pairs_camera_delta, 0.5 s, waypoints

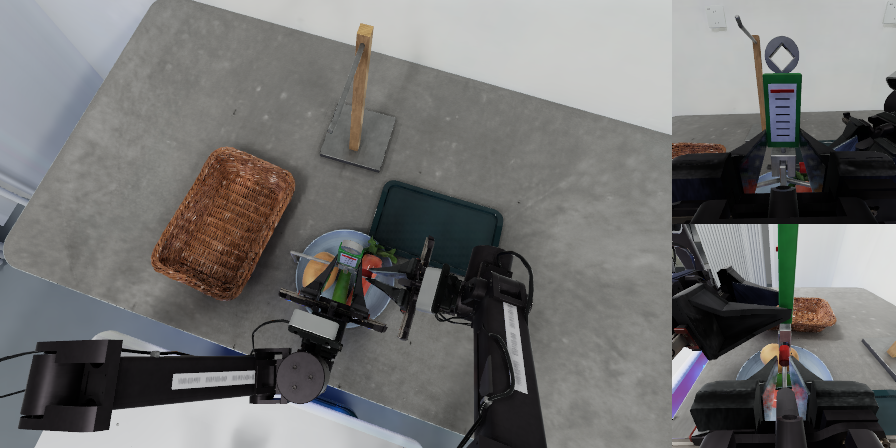R 63 88 667, -89 -20 40, 33 -90 29, 13. L 18 64 626, 32 -90 28, 95 31 -8, 36. Camera 805, 0 -30 -95

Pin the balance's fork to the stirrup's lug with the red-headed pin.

R: position x=-4 y=-2 z=+0 rotation rx=-0.6 ry=-0.2 rz=+0.3 grip=-3 | L: grip=-36
